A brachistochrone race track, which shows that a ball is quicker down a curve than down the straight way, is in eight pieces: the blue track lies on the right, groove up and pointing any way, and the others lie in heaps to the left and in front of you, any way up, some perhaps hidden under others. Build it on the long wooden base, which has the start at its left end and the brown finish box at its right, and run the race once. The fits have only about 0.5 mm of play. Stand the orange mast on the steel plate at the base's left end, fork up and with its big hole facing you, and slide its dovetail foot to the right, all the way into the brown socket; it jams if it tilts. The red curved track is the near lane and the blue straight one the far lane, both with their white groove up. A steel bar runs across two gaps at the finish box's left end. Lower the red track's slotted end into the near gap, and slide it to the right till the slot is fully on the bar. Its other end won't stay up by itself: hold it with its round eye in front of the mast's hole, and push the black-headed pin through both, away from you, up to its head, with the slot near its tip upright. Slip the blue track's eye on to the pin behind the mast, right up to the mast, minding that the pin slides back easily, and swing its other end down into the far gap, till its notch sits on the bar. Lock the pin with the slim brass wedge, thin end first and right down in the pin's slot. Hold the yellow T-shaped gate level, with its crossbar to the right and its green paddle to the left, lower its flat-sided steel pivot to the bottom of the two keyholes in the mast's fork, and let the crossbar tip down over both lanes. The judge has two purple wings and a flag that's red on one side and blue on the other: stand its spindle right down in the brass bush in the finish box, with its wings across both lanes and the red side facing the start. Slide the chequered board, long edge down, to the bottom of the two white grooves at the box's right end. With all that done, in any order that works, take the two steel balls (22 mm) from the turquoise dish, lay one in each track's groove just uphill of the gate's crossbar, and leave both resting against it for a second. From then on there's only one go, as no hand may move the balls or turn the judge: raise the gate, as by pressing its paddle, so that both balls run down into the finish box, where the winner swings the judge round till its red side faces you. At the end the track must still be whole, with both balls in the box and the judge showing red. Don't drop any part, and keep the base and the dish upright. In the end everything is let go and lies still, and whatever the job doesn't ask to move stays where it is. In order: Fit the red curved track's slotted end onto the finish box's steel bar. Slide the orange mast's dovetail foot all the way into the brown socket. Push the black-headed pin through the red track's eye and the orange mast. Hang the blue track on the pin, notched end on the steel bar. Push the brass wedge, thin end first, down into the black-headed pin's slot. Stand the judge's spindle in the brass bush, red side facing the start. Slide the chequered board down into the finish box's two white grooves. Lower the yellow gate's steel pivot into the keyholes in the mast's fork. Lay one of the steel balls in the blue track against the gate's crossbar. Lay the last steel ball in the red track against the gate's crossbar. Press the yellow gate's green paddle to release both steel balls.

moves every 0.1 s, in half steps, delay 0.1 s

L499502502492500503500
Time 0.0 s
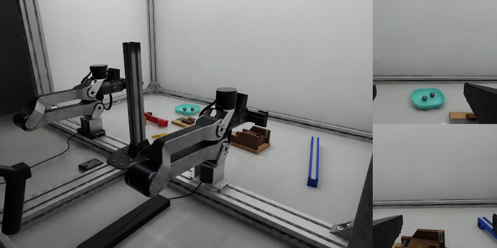C521 R557575477564505576576502435088 L443571569567501575574496433089

R500494500 L498504506485498504500
R500494500 L499506508476498509500
L498506510469496511500
R498496499 L498504510465496511467
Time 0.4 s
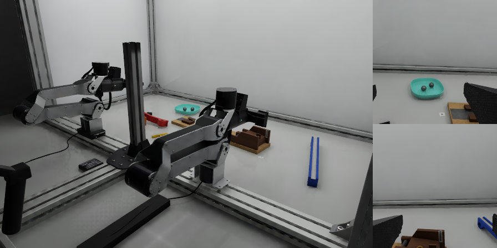C521 R557575477564506576576502435088 L443574570566516574575491435089

R498496499 L500504511465496511467
L499504513465494511480
L499504513465494511500
L499504513466492509500
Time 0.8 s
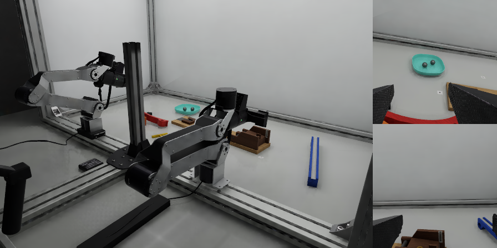C521 R557575477564505576576502435088 L443576572561540568578482440056

L498506514464492508500
L500508515464492508500
L499506517464490508500
L500506515464490508500
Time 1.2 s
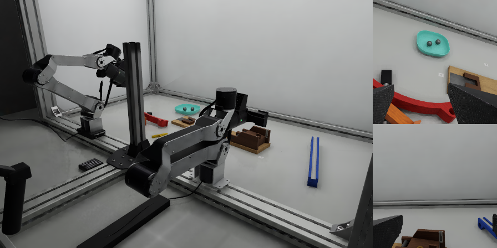C521 R557575477564505576576502436088 L443579574555560558582474450056

L499508517464490508500
L499508517466488509500
L499510517466488509500
L499510517466488509500
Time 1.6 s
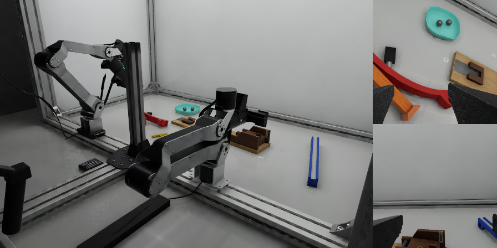C521 R557575477564505576576502436088 L443582576546577544587469463056

L499510517465486507500
L501510518465486507500
L498512519465486507500
L498514519465486507500
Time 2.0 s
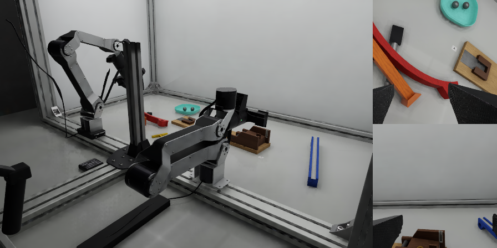C521 R557575477564505576576502436088 L443585578538589526592467479056

L498514519466484509500
L498516519466484509500
L498516519466484507500
L498516519466484507500
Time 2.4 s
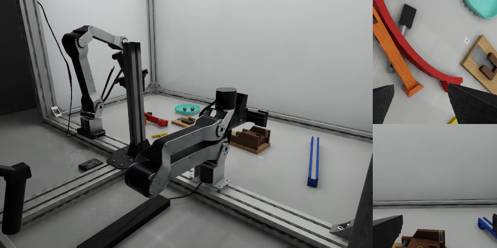C521 R557575477564505576576502436088 L442589581531595507595469496056

L498516519466484507500
L497518518466484507500
L497520518466484509500
L497520518466482509500
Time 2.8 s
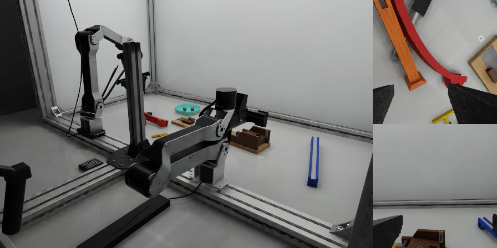C521 R557575477564505576576502436088 L442593583525596486597477512056

L497522518466482507500
L495522517468482508500
L496520516470484509500
L497512512480488507500
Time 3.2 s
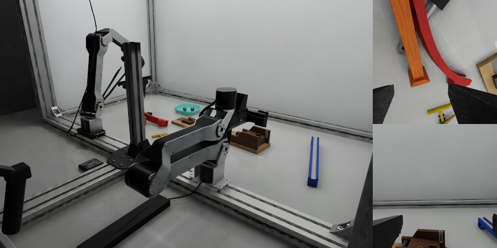C521 R557575477564505576576502436088 L441598585521592467596487526056

L498510510485490504500
L497512507483490504500
L496514509481490505500
L496512509485492504500
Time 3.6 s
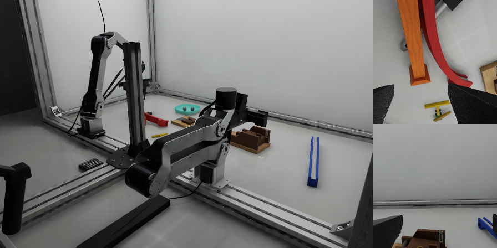C521 R557575477564505576576502436088 L440600586520588457594494533056

L498510510488490503500
L497512507485490504500
L495510507490492504500
L498506504495496502500
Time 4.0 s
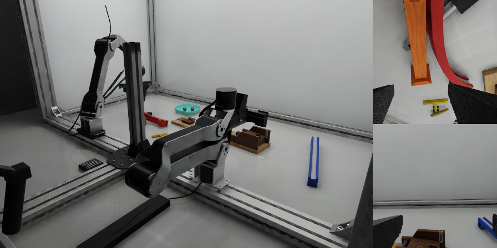C521 R557575477564505576576502436088 L440602587520585450593500537056

hold
hold
hold
hold
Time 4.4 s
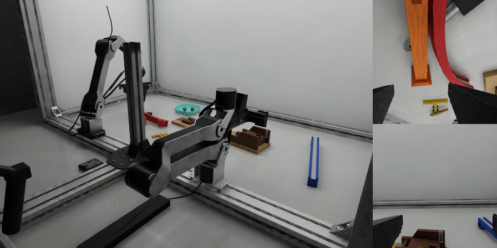C521 R557575477564505576576502436088 L440602587520585451593500537056

R495500507495496496500 L504494502501496507500
R490500513490492493500 L509490499504494515500
R485500520483486488466 L516486498508496523494
R481500524478482484466 L523482497511496526494
R480502526477482483480 L526476500516494529500
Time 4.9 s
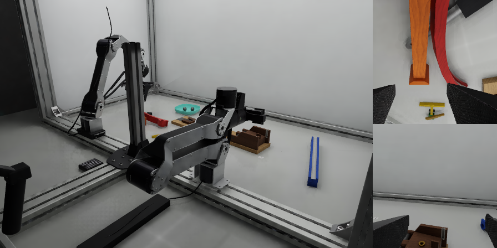C521 R554576480559509580581489442059 L443600586511588454589512543051

R477502527477480483500 L526474500518492529500
R477502529477478482500 L527470498521492528500
R477502527480478481500 L529470497521490526500
R477506527479478482500 L529468497525490524500
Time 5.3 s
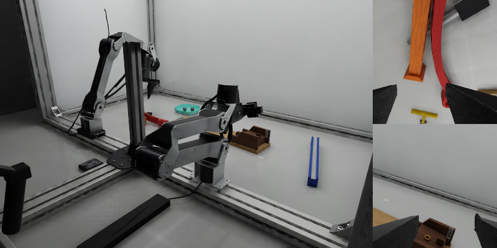C521 R550576485548515586585470458056 L448595586495594465581524553051

R476506527480478481500 L529468497526490522500
R475504528480476481500 L529466497527488518500
R475504528482476481500 L529466497526488515500
R476506527483476480500 L523472497523490512500
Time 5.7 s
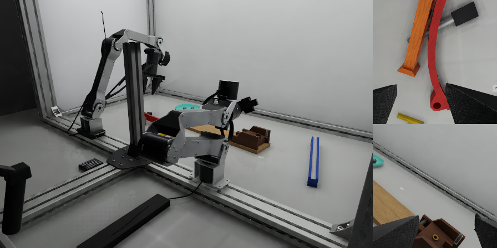C521 R545577490537521591585453477056 L454589585484597481571525566051

R474508526483476480500 L519476497518494508500
R474508526484476480500 L509486499511498505500
R475506524486476481500 L504494502
R484504517492484488500
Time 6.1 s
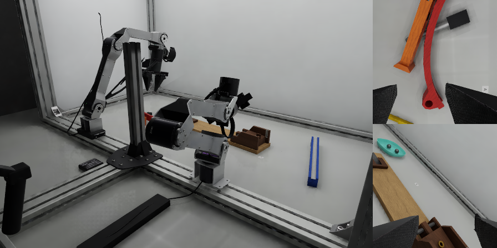C521 R540579494525527593579439497056 L457586584481597487569522569051

R487502514493488491500
R487502514494488489500
R486502513493488491500
R488502512495488491500
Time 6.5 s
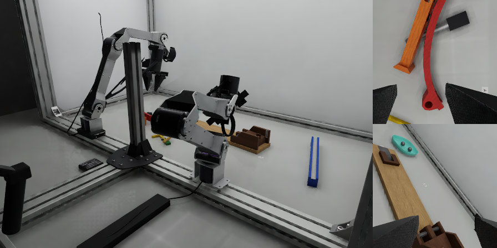C521 R537580496519530594575434506056 L456586584481597488569522569051

R486502512495488491500
R489504511495490491500
R492502509497492492500
R495500507500494496500
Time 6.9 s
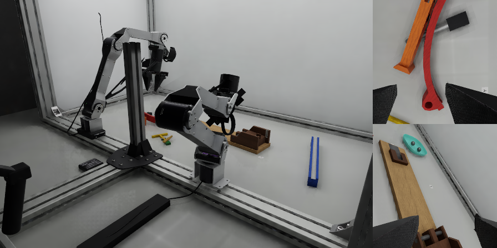C521 R535581498515532594570430513056 L456586584481597488569522569051

R498498504
hold
hold
hold
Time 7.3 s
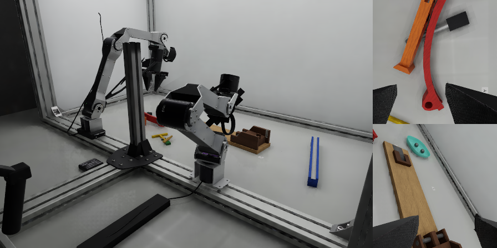C521 R534581498513532594570430514056 L456586584481597488569522569051

L498522504500500500479
L498546506500500500479
L493568501497500501489
L489580495
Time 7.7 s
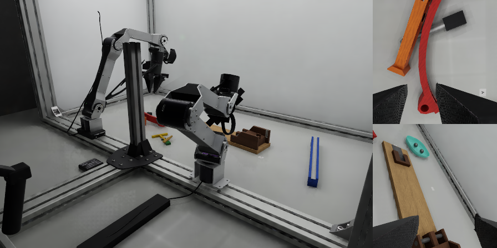C521 R535580498513531594569429514056 L457592585482598490569520570030

L487566495
L484568491
L482572490
L479570487495498502500
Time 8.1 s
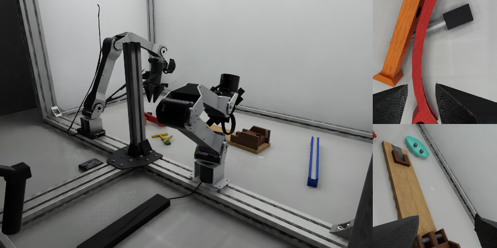C521 R535580498513531594569429514056 L456604585482598490569520570030

L479562487495498502500
L483552488
L488544488
L489536489
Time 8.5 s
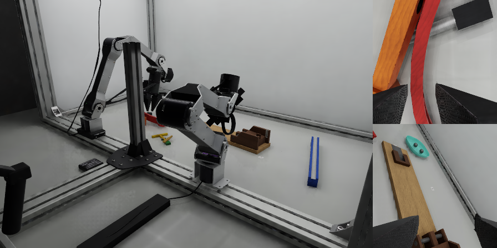C521 R535580498513531594569429514056 L453614583482598489568520571030

L491524492
L492520494
L493520497
L493522495
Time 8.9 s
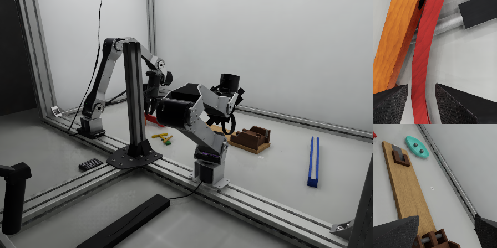C521 R535580498513531594569429514056 L452617582482598489568521571030

L492524494
L493518495
L493518495
L495518496
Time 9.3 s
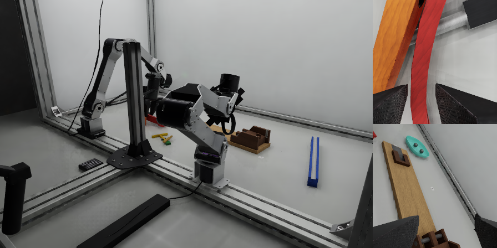C521 R535580498513531594569429514056 L452619582482598489568521571030

L495516496
L495510496
L496506498
L496506498
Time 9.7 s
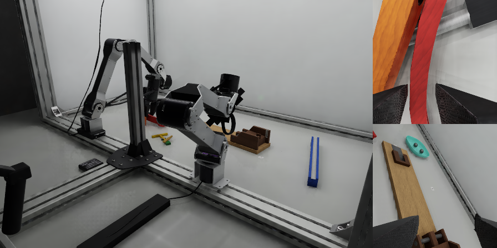C521 R535580498513531594569429514056 L452620582482598489568521571030

L496506498
L497506497
L496504498
L499504497
hold
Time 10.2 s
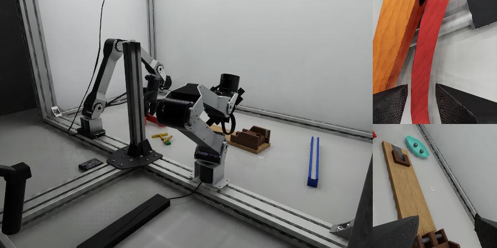C521 R535580498513531594569429514056 L451621582481597488568522570030

hold
hold
hold
L500500500500500500471
L500500500500500500471
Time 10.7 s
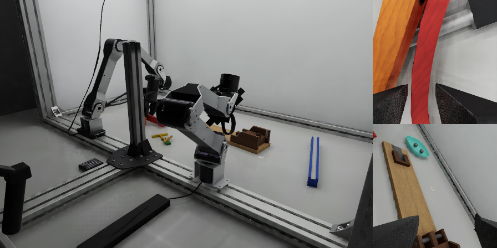C521 R535580498513531594569429514056 L451621582481597488568522570016

L500500500500500500485
L500500500500500500488
L500500500500500500488
L500500500500500500488
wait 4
L504490502
L508482501
L512470503
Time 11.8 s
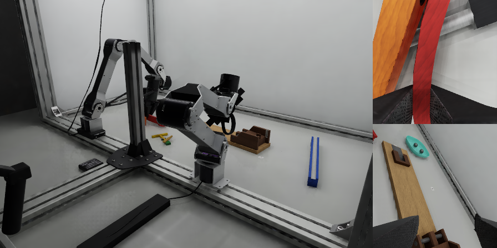C521 R535580498513531594569429514056 L451620581481597487568523570014

L515462506
L517456507
L517450507
L517452507
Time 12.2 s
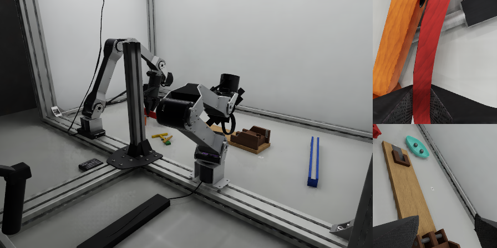C521 R535580498513531594569429514056 L453614582480597486568524569014

L514456508
L508472506
L506484502
L502490501
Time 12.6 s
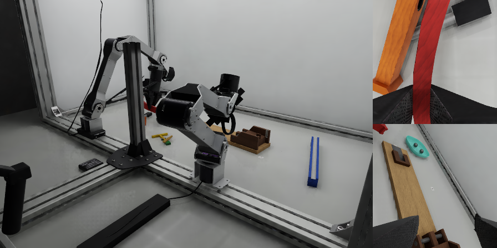C521 R535580498513531594569429514056 L455610583481597487568523570014

L503492499
L502492501
L502492501
L500494500
L500496500
hold
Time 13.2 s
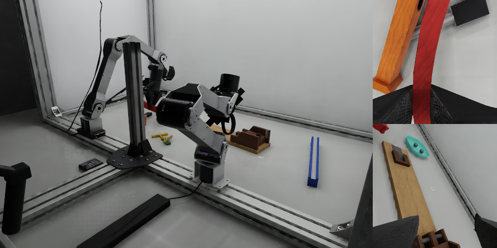C521 R535580498513531594569429514056 L455609583481597487568522570014

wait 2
R494502504498494495500 L513496490497508497490
R487504510495488491500 L526492481496516494490
R478508517493480486500 L541486465494526489490
R472510521491474481500 L549480458493532486490
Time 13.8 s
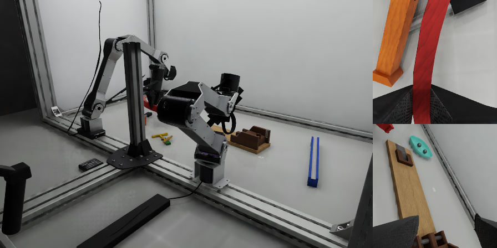C521 R533581500509533594563425520056 L459608579484598486575522563014

R466514523490472478500 L549478451492534483490
R466516523492470479500 L550478450492536483490
R476512516494480489500 L529486469496522490490
R478514515494482489500 L527486468496522490490
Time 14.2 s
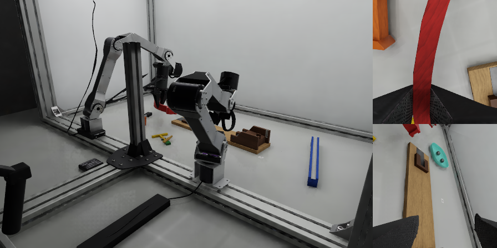C521 R528583503497537593548419534056 L468604570490598484588516544014

R471514518495474481500 L533482458493530486490
R477510512496480490500 L526488465495522491490
R476514511496480490500 L525486463495522491490
R470514515497474481500 L530482454493530486490
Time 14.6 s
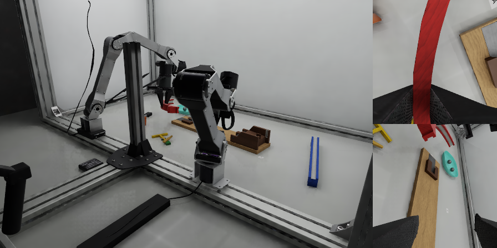C521 R523584506488539591533415541056 L473601563494598481595512529014

R476512511496480490500 L525484463494522489490
R475514513496480490500 L523484462496522490490
R470516515499472482500 L525482452493530486490
R476514511498480488500 L521486461494522489490
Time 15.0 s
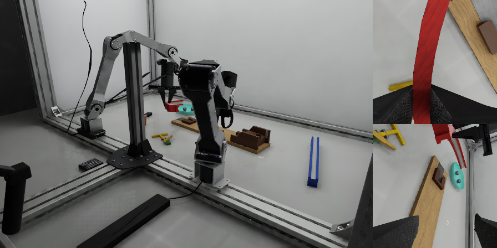C521 R518586508477542588515412545056 L479598553498597477599504509014

R476516509498482490500 L519490460495522491490
R469516513500474485500 L521490450494530489490
R469518513499474487500 L527490431492538483490
R476516509500480489500 L525492432491536481490
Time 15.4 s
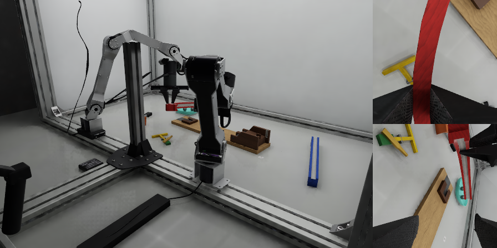C521 R514589510469544584500411546056 L483595543501596473599496490014

R485510504500488496500 L519496434490536483490
R493506501 L516498433491536485490
R497502501 L515496430490536483490
L514494432490536483490
